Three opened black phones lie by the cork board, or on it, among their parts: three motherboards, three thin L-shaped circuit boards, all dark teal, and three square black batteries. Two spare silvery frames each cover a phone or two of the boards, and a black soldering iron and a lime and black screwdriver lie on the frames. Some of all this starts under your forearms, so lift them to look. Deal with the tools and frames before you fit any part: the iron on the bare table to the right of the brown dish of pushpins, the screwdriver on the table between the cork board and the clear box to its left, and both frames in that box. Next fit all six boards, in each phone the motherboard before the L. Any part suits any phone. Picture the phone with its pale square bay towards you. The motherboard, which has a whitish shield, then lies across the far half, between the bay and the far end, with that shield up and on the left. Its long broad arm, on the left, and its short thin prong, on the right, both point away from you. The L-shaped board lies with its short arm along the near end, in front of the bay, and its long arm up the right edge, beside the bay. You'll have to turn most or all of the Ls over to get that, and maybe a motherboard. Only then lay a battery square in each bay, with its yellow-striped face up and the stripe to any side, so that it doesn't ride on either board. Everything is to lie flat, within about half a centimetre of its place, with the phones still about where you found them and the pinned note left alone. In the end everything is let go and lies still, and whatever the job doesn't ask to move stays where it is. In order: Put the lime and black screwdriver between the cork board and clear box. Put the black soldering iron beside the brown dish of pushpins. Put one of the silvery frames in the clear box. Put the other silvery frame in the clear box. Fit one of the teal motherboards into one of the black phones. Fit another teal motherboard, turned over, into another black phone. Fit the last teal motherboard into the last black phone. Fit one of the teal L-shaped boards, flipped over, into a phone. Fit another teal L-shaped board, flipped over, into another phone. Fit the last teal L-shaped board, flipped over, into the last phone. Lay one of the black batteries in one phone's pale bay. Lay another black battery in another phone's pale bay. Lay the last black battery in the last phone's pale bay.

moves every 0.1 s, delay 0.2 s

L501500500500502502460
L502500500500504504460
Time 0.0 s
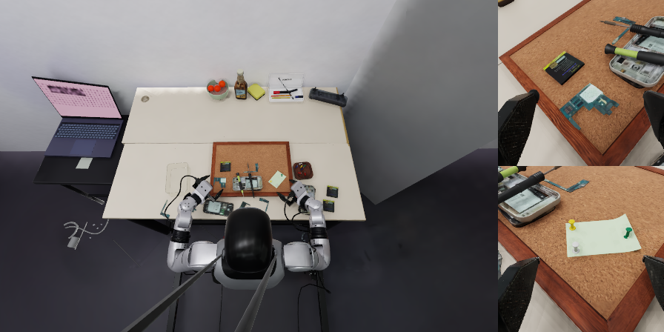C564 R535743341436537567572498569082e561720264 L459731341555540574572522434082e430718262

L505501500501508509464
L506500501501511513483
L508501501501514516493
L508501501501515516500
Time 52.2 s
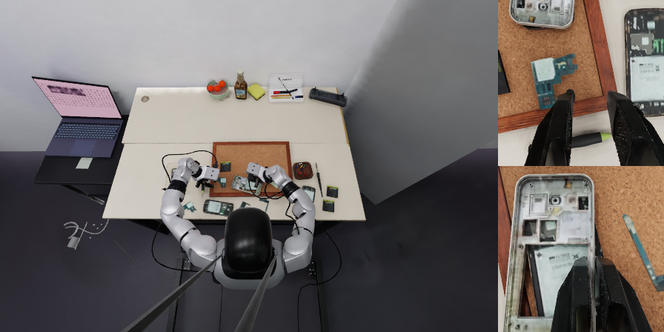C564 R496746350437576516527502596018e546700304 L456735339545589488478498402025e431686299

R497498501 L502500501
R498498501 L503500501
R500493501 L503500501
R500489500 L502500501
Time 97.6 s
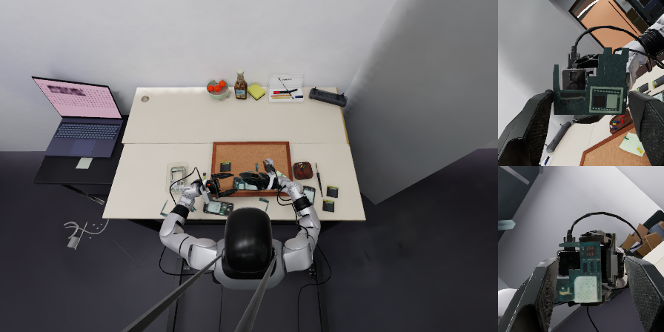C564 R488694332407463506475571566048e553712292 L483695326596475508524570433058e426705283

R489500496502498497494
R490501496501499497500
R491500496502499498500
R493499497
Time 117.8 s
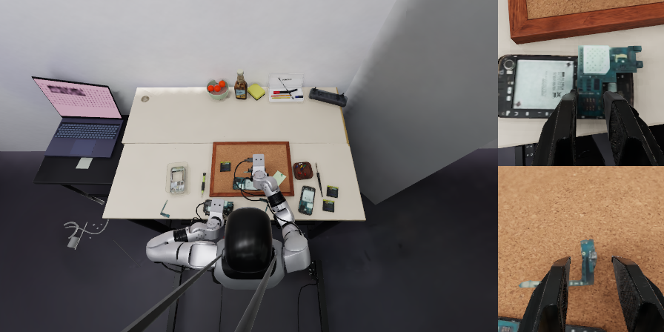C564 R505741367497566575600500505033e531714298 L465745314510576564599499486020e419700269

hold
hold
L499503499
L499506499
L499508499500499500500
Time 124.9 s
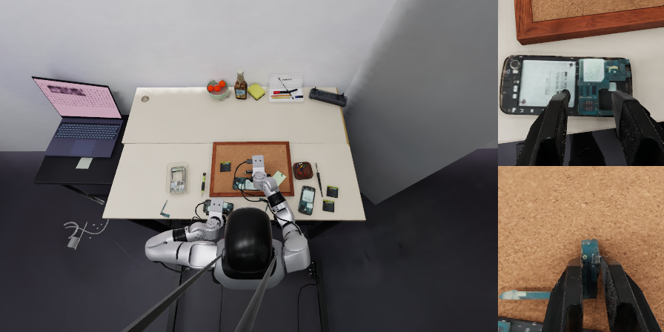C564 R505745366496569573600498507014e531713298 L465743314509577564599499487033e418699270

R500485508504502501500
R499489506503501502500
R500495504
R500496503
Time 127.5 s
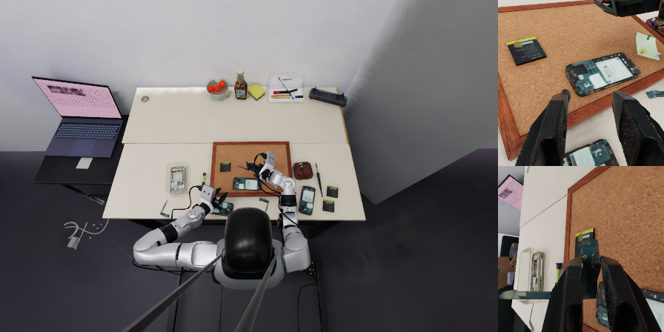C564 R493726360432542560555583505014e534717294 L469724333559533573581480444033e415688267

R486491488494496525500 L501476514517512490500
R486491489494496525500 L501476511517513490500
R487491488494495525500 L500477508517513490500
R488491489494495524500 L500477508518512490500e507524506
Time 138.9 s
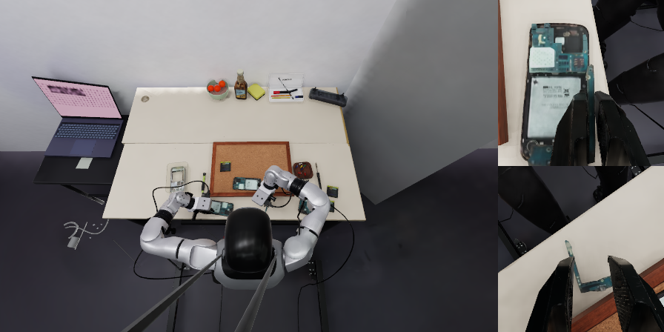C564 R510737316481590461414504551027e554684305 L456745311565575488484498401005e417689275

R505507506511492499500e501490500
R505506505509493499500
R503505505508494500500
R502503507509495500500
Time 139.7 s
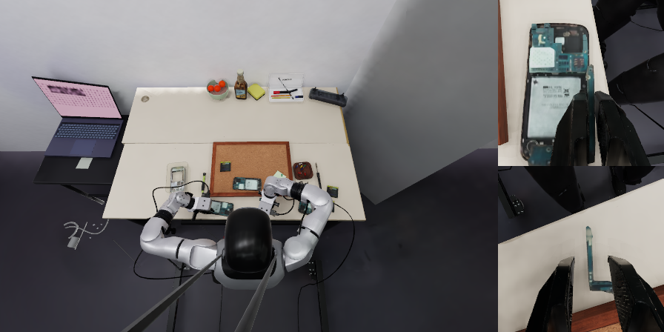C564 R515744314494596474406503534027e556682304 L456745311565575488484498401005e417689275

R499498508504500501500
R498497508503501502500
R497496508503501502500
R497496508503501502500
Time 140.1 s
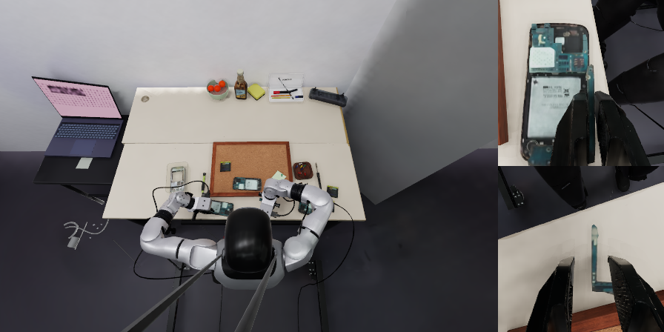C564 R516745314496597476405504530027e556682304 L456745311565575488484498401005e417689275

R497496509503502502500
R497496507503501502500
R498497505
R499499503
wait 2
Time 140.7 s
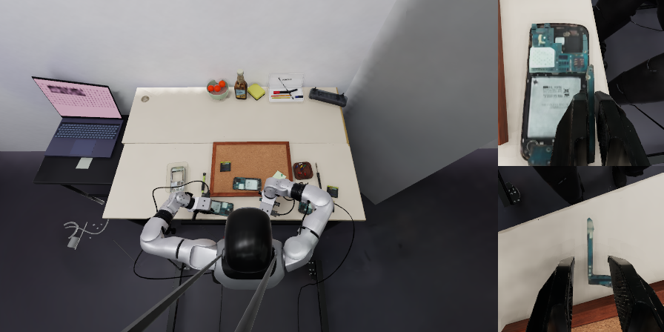C564 R515744315494597478405501531027e556682304 L456745311565575488484498401005e417689275

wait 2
L500502501
L499505502
L499508502500501500500
L499509501
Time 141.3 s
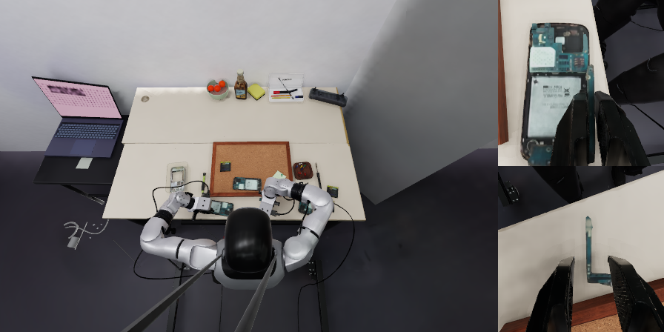C564 R515744316494597479405501531027e556682304 L456745311565575489485498401005e417690276

L498510500
L499509500
L500509500
L500507499
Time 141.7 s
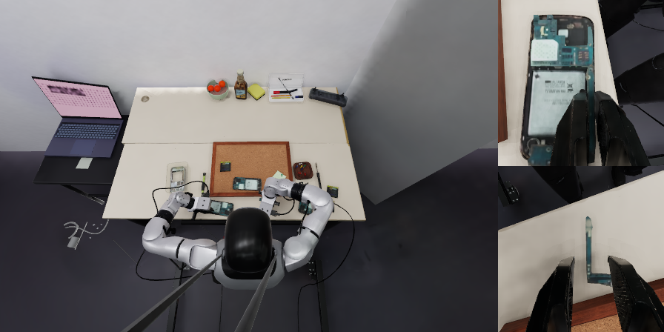C564 R515744316494597478405501531027e556682304 L455748312565575489485498401005e418692276

L500506499
L501503499
L501503499
L501502499
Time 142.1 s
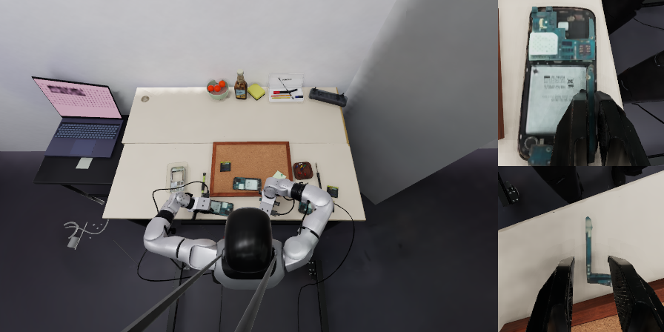C564 R515744316494597478405501531027e556682304 L455750312565575489485499401005e418693277

L501502499
hold
hold
hold
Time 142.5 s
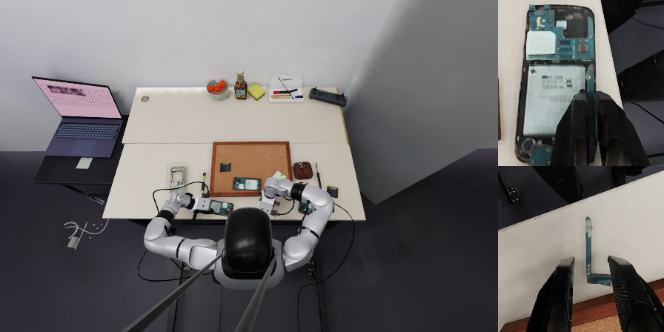C564 R515744316494597478405501531027e556682304 L455750312565575488485498401005e418693277

hold
L501500499500501500490
L502500499
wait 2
L500500499500501500514
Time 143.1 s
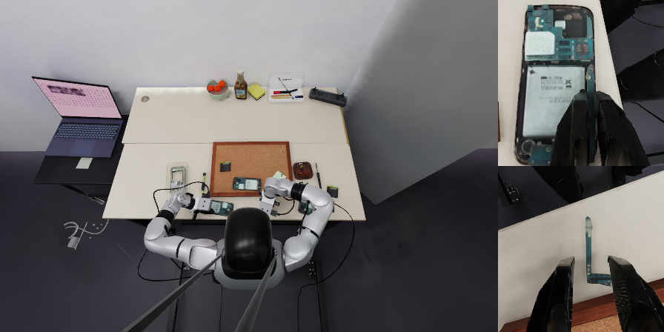C564 R515744316494597478405501531027e556682304 L455750312565575488484498401005e418693277

L500500500500501500514
L500500500500500500511
hold
hold
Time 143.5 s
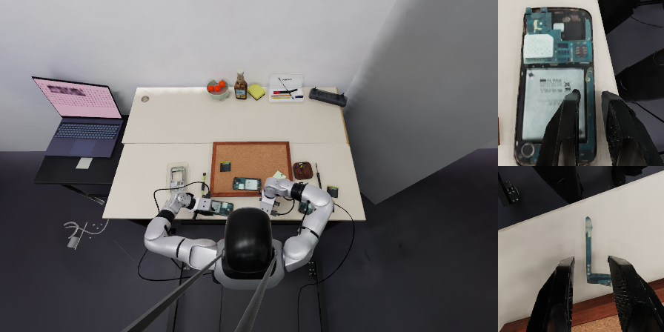C564 R515744316494597478405501531027e556682304 L456750312565575487483498402018e418693277

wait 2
L499495499
L500490499
L501482500
L503476501
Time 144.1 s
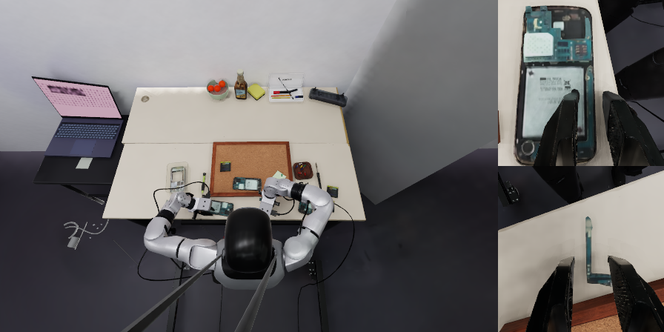C564 R515744316494597478405501531027e556682304 L455749311563576487483498401018e418692277

L503481502
L504489502
L504495502
L502496502
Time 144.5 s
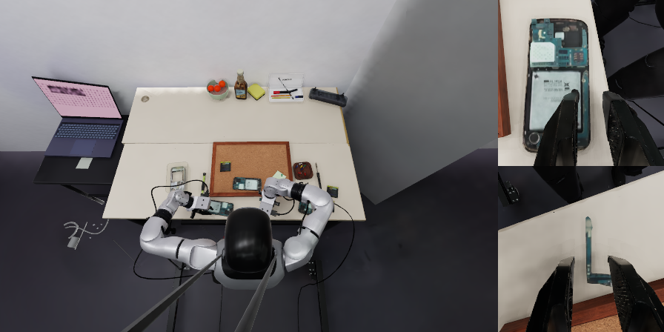C564 R515744316494597478405501531027e556682304 L455744311564576487483497401018e417689276

L502497502
L501498502
L501498502
hold
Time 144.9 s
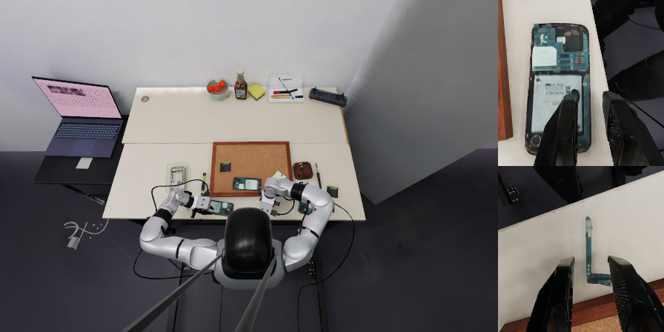C564 R515744316494597478405501531027e556682304 L455744311564576488483498401018e417688276

hold
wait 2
R500504499
R500509498
R500517498
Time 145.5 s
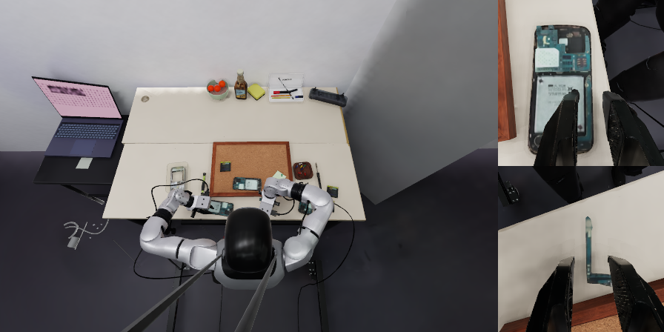C564 R515745315494597478405501531027e556683304 L455743312565575488483498401018e417688276

R500522498
R501519499
R502515500
R502509501
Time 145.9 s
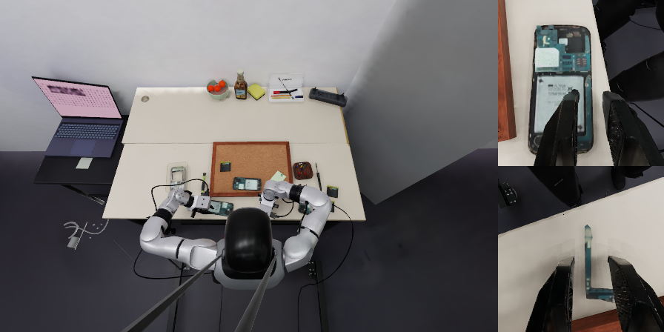C564 R515750314494597478405501531027e555686304 L455743312565575488483498401018e417688276

R501506500
R501503500
R500503500
R501503500500500500494
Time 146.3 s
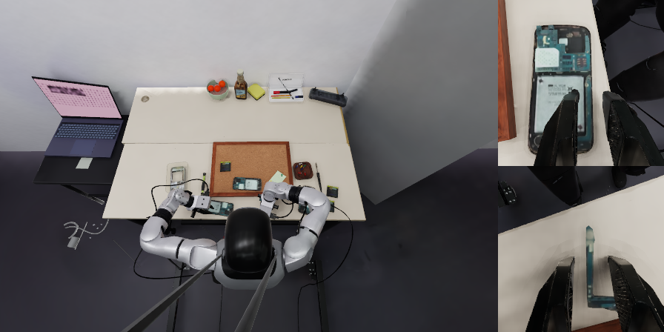C564 R515752315494597479405501531027e555687304 L455743312565575488483498401018e417688276

R501503499500500500494
R501503499500500500488
R502503499500501499488
R503503499499501498490
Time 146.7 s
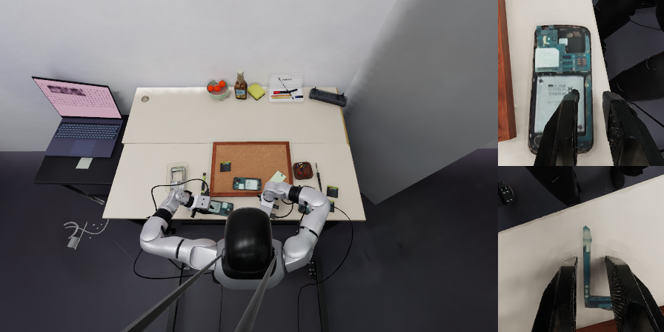C564 R514752315492597479405499531018e555687304 L455743312565575488483498401018e417688276

R505502498499500498492
R505502497499500498494
R506502497499500498495
R505502498499501498495
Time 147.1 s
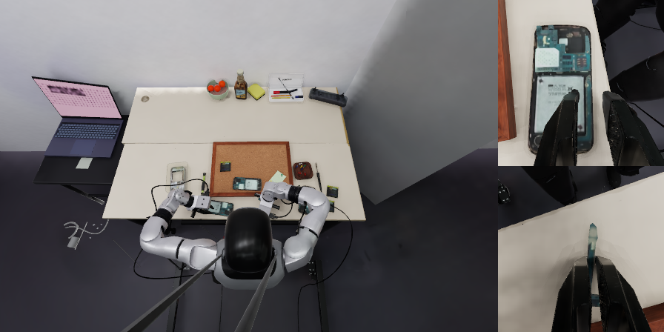C564 R513752315491598480405498530006e555687304 L455743312565575488483498401018e417688276

R505503498499501498495
R505500498499501498504
R505498499
R505489498
R503481499
R499477500
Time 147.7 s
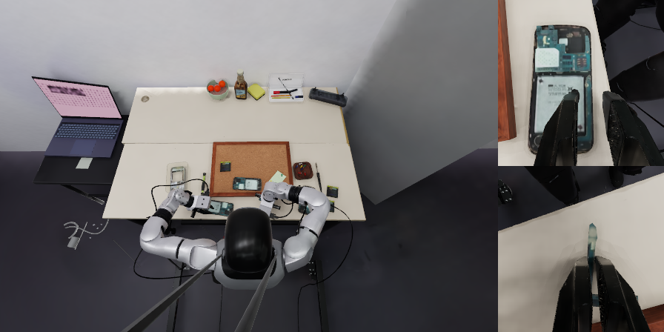C564 R516752315495598479405501531006e555686304 L455743312565575488483498401018e417688276

R494477501
R495484501
R495490501
R496494501
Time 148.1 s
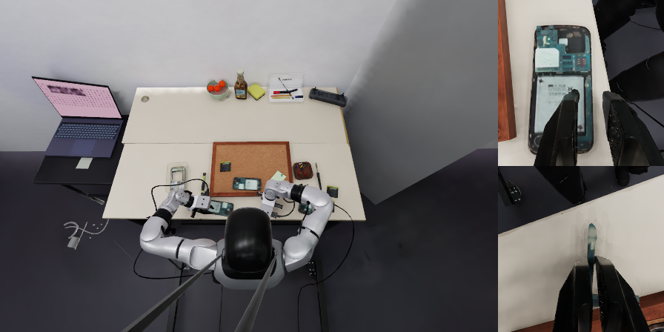C564 R516746315495598479405503532006e556684304 L455743312565575488483498401018e417688276

R496494502
R496494502
R496496502
R497498501
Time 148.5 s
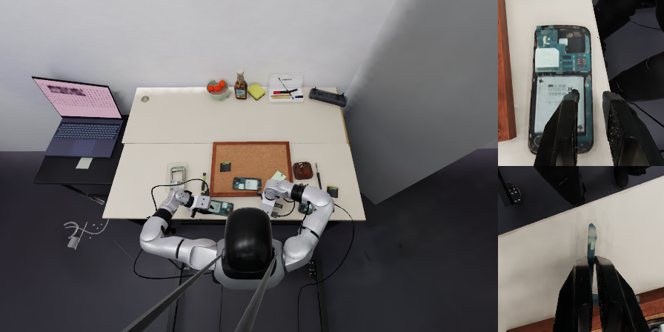C564 R516745315494598479405501532006e556683304 L455743312565575488483498401018e417688276

hold
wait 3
R498497499498501501506
R497495499496503501500
R493490497490506503500
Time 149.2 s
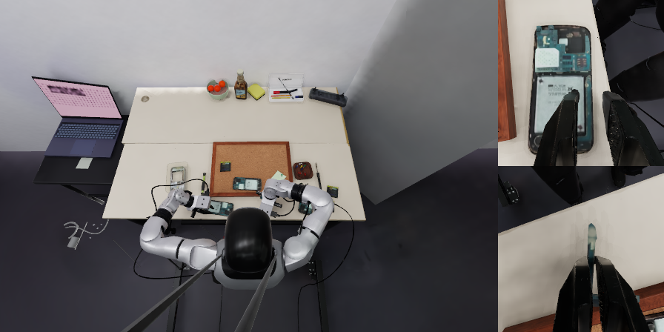C564 R515744315493597478405500532006e556683304 L455743312565575488483498401018e417688276

R491486496486509505500
R488483496483511506500
R487481496482512507500
R486480495481512507500
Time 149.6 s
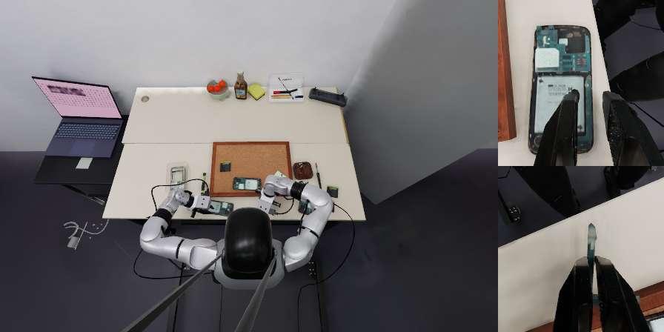C564 R512741313486593466409501540006e555683305 L455743312565575488483498401018e417688276

R487479495481513507500
R487480494480513507500e494496503
R487480495480513507500e495496503
R487481494480513507500
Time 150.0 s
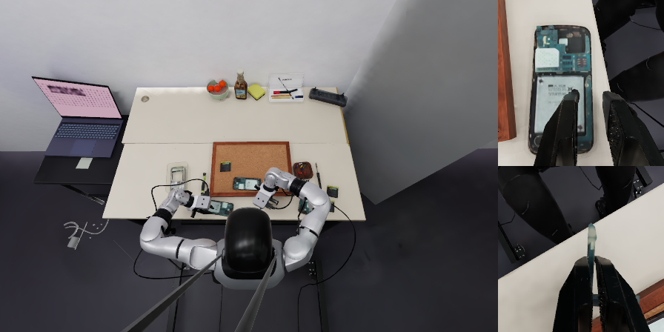C564 R507733312472582450415504553006e554683305 L455743312565575488483498401018e417688276

R487481495480513507500
R487480495480513507500
R487480496480513507500
R487479496480513507500
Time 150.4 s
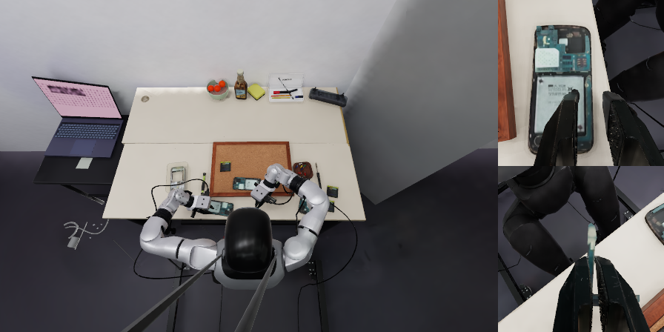C564 R503727310458567439423510563006e553683306 L455743312565575488483498401018e417688276

R486479496480513507500e499498500
R486479496480513507500e500498500
R487481496480513506500
R488481497480514506500 L501496500501500498526
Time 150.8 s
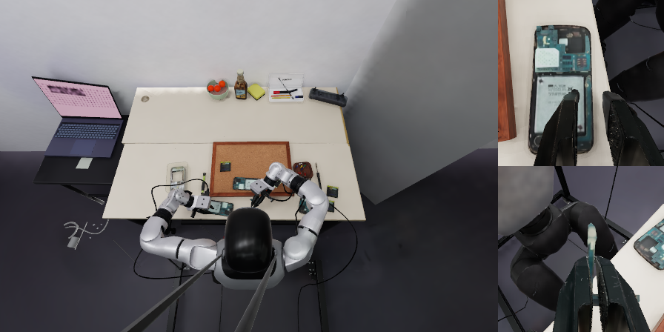C564 R498719309443547433432519571006e553683306 L455743312565575488483498401018e417688276

R488480497480514506500 L502492500502500495526
R487479497480513507500 L506481501505500488514
R486478497480513507500 L507473501507500484500
R486479497480513507500 L508467502509500480500
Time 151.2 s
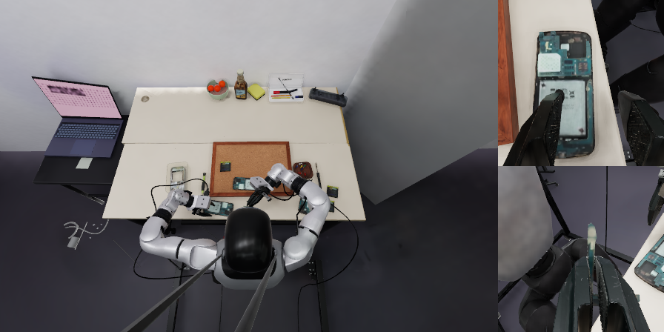C564 R493713308430527435442531575006e554684305 L457741311569571489483501402043e417688275

R487479498480513507500 L509464504510500479500
R488479499480512507500 L510462504510499478500
R489479500480512507500 L509461504510499478500
R491479506479511507500 L509462503510499478500
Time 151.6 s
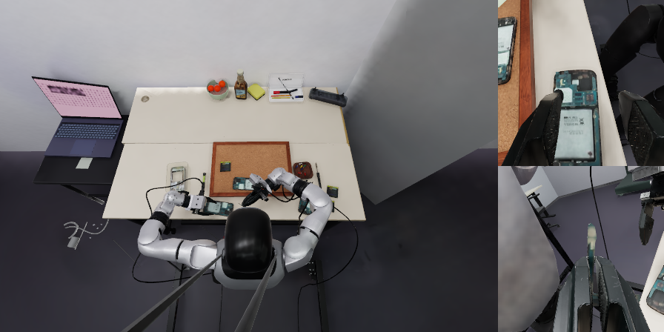C564 R488705307418504444451545575006e557685304 L461728312586550495485516402043e416688273

R493480510479510506500 L509462504510499478500
R496481516478508506500 L509463503510499477500
R497482519477508505500e498515498 L509464503510499477500
R498482521477507505500e497518498 L509465502510499477500
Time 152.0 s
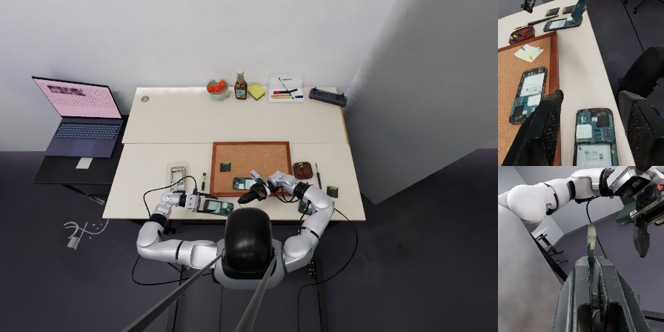C564 R486699310413487453455557568006e557687303 L464717313596529499491528404043e416688271

R499481522478507506500 L510465502509499477500
R499480522479507506500 L510466501509500477500
R500481522478507505500 L509466501509500477500
R500482520478507505500 L510469501508500479500
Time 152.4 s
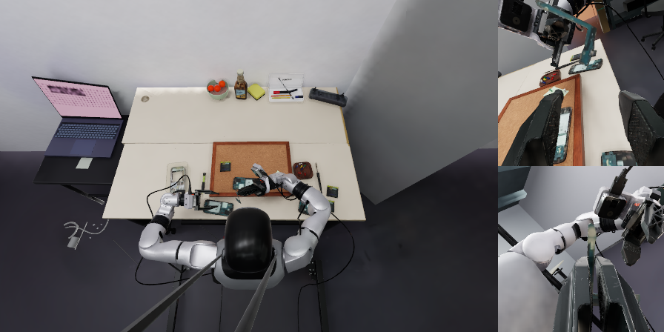C564 R485693317411471466456571555006e556693302 L467705314600502502501539408043e417692271

R500483518482506505500 L510473501507500482500
R501485513488504504500 L508481501505500487500
R501489509493502503500 L509489502504500492500
R501493506495502502500 L510495503502499495500
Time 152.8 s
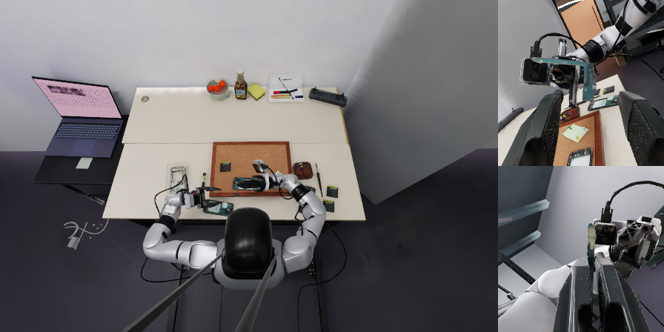C564 R484689323410460481455580541006e554699301 L471696314598479501510544411043e418696272

R501496504495501501500 L512499503502500497500
R501496503496501501500 L511502501
R501497502 L508502501501501499500
L507504501
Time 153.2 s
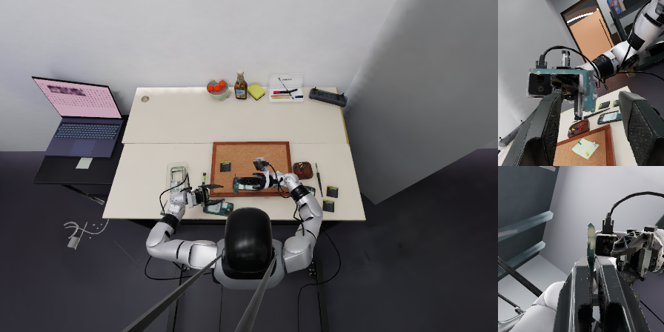C564 R485687325411458485455581538005e553702300 L474694316596473502514546412043e419699273

Re494510497 L508504501
Re493512496 L508505502
L507505501
L504504500
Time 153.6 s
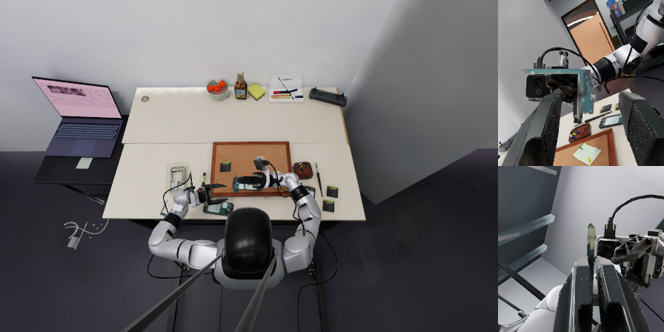C564 R484686325411456485454581536005e552704300 L476694316596472501515546413043e420700275

R499502499 L502504500
R499501499 L501503500
L501503500
L501503499
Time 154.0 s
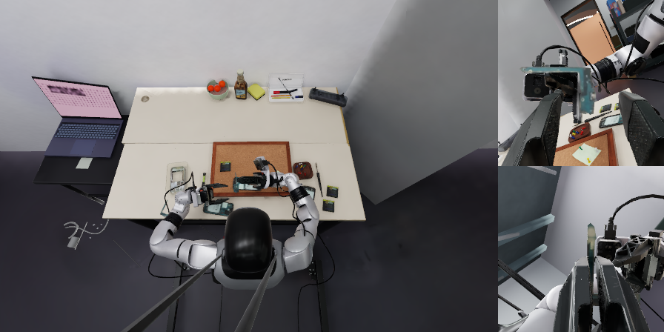C564 R485687326411457485455581537005e551705299 L477695317596472501515546412043e420701275

L501502499
hold
hold
hold
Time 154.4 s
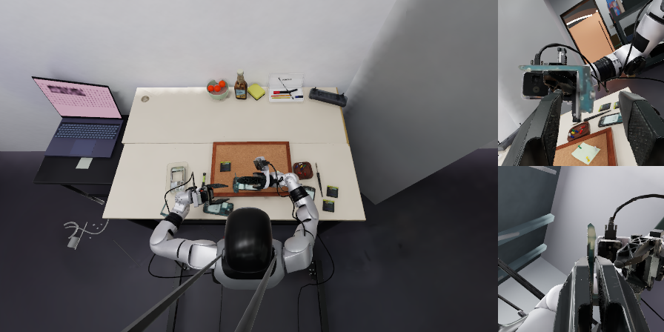C564 R485687326411457485455581537005e551705299 L477695317596473501514546412043e420701275

hold
L505499501500499500494
L509499503500499500494
L511499503501499500493
L510500503
L509501502
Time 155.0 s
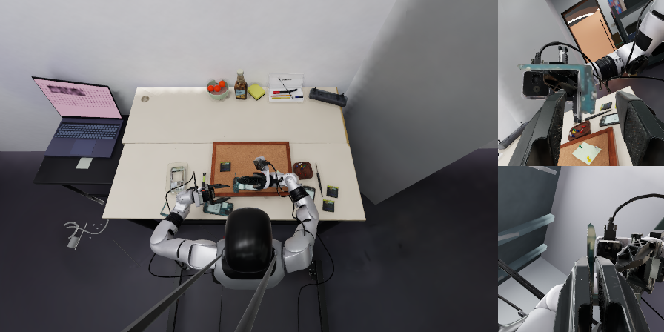C564 R485687326411457485455581537005e551705299 L479695318596473502515546413036e421701276

L509500502
L507500501
L506500501
L506501501
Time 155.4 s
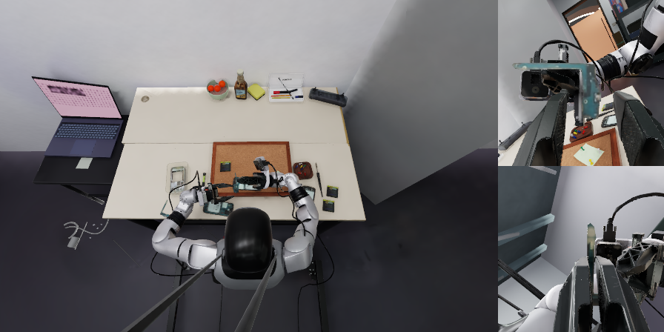C564 R485687326411457485455581537005e551705299 L482696318596473503515547413035e422702277

L504500500
L502500500
L501499500500500500494
L501499500500500500494
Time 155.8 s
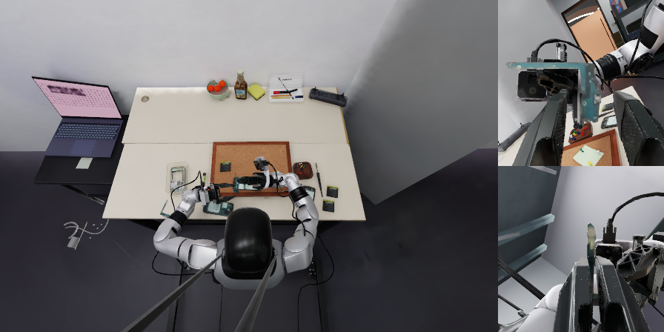C564 R485687326411457485455581537005e551705299 L484696319596473502515547413035e422703277

L501499500500500500488
L500499499500500500488
L500499499500500500488
L500499500500500500489
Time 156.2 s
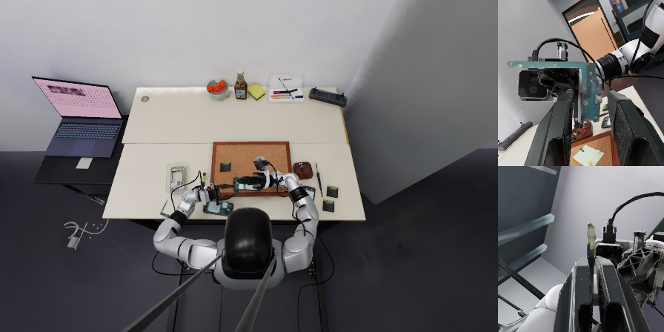C564 R485687326411457485455581537005e551705299 L484696319596473503515546413020e422703277

L500500500500500500491
L500500500500500500492
L500500500500500500495
L500500500500500500495
